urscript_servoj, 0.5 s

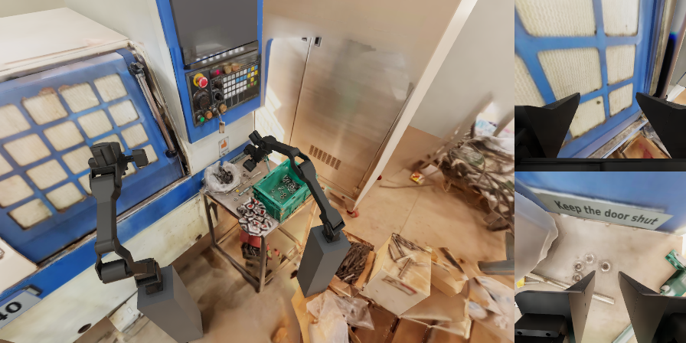R joints 23 141 124 -48 -8 -16, 524 -157 52, 33 30 -89, 65 -76 -1, 33. L joints 0 67 85 -37 0 0, 357 398 414, 95 -1 -32, -1 -100 1, 86. Camera -464 99 1047, 67 -19 -72, -28 -96 0
servoj([0.3939, 2.4558, 2.1664, -0.8398, -0.1471, -0.2849]) # right
rq_move(156) # right
servoj([-0.0041, 1.1617, 1.4822, -0.6419, 0.0046, -0.0046]) # left
rq_move(1) # left

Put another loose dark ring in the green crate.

servoj([0.3911, 2.5663, 2.2020, -0.7730, -0.2021, -0.3678]) # right
rq_move(155) # right
